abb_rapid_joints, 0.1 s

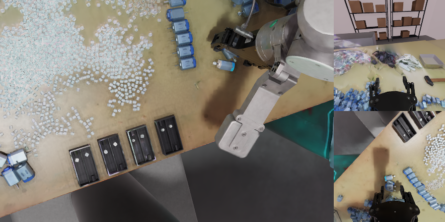R joints 112 41 -141 -118 12 15 53, 289 -213 62, -6 -7 -100, 66 75 -9, 47. L joints -11 16 -1 -116 -18 52 0, 570 232 254, 96 -13 -26, -14 -99 -1, 70. Camera 346 94 694, -16 -26 -95, -27 -91 30
T_ROB_R: MoveAbsJ [112.3,40.7,-140.5,-118.1,11.9,15.3,53.1], vmax, fine, tool0;
T_ROB_R: g_MoveTo 46.5;
T_ROB_L: MoveAbsJ [-11.3,15.6,-1.1,-115.7,-17.6,51.6,-0.5], vmax, fine, tool0;
T_ROB_L: g_MoveTo 70.0;

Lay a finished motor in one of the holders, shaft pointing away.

T_ROB_R: MoveAbsJ [112.4,41.5,-141.0,-117.0,11.1,12.6,53.4], vmax, fine, tool0;
T_ROB_R: g_MoveTo 47.5;
